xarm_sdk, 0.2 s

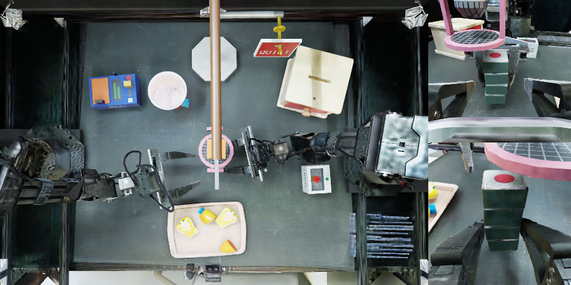R -2 -16 59, -22 96 -20, 97 22 2, 37. L -21 50 104, 20 -96 -21, -98 -21 1, 59. Camera 19 -3 861, 4 0 -100, 0 -100 0
right.set_servo_cartesian([-1.6, -16.0, 58.6, 175.1, -78.7, 107.8])
right.set_gripper_position(525)
left.set_servo_cartesian([-21.3, 49.8, 104.5, 178.3, -78.0, -76.3])
left.set_gripper_position(837)

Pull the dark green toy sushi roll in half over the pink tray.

right.set_servo_cartesian([-3.5, -9.3, 66.5, 175.9, -79.8, 107.2])
right.set_gripper_position(0)
left.set_servo_cartesian([-17.1, 41.3, 99.9, 182.3, -79.3, -79.2])
left.set_gripper_position(845)
